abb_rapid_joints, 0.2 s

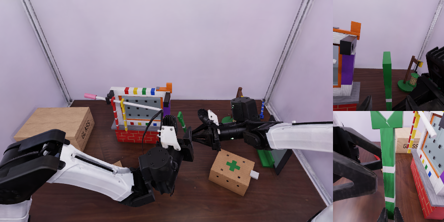R joints 29 90 48 14 -54 -28, 282 -91 188, 8 96 -28, 99 -5 9, 10. L joints -76 118 67 60 -56 -5, 264 -58 236, 94 -32 9, -33 -92 23, 42. Camera -158 -20 663, 77 2 -64, 2 -100 -1
T_ROB_R: MoveAbsJ [29.0,90.0,48.2,14.2,-53.6,-27.6], vmax, fine, tool0;
T_ROB_R: g_MoveTo 10.1;
T_ROB_L: MoveAbsJ [-75.6,117.6,67.4,59.8,-56.4,-5.0], vmax, fine, tool0;
T_ROB_L: g_MoveTo 41.7;

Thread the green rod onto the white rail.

T_ROB_R: MoveAbsJ [29.0,90.0,48.2,14.0,-53.6,-27.6], vmax, fine, tool0;
T_ROB_R: g_MoveTo 0.0;
T_ROB_L: MoveAbsJ [-74.4,118.8,69.6,59.4,-55.6,-6.0], vmax, fine, tool0;
T_ROB_L: g_MoveTo 42.4;
